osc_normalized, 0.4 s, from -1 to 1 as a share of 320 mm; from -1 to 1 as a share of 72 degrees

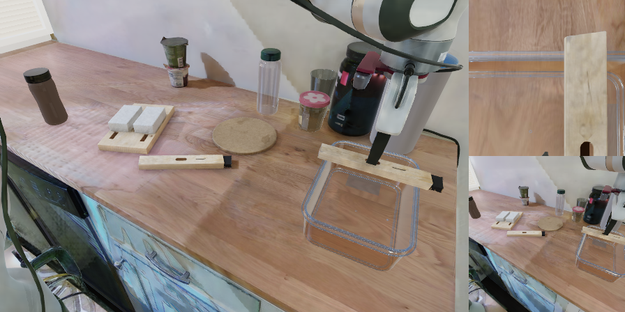R 534 -364 132, -1 0 -100, 100 2 -1, 55. Camera 1 -349 468, 68 40 -62, 49 -87 -1

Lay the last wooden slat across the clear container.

[0.015, 0.099, 0.009, 0.000, -0.001, 0.028, -0.40]
